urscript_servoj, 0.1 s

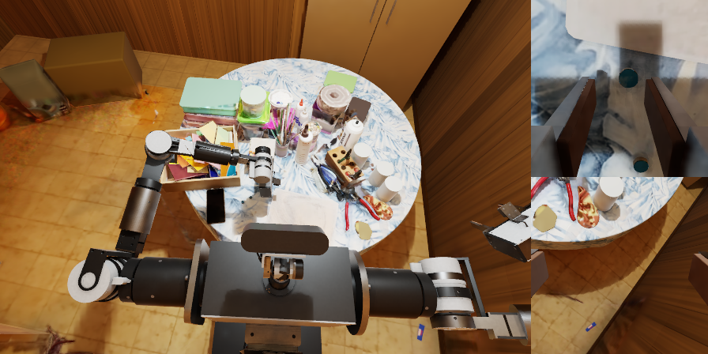R joints 89 23 -9 -116 129 117 20, 182 -540 471, 57 -1 -82, 48 -81 35, 74. L joints -12 97 17 -85 -104 67 2, 435 28 46, 0 -10 -100, -100 2 0, 26. Camera -110 37 1150, 49 1 -87, 4 -100 2
servoj([1.5471, 0.4008, -0.1496, -2.0245, 2.2465, 2.0377, 0.3549]) # right
rq_move(0) # right
servoj([-0.2081, 1.7004, 0.3044, -1.4880, -1.8180, 1.1700, 0.0413]) # left
rq_move(165) # left

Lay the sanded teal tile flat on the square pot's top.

servoj([-0.2032, 1.7143, 0.3370, -1.4916, -1.8218, 1.1440, 0.1018]) # left
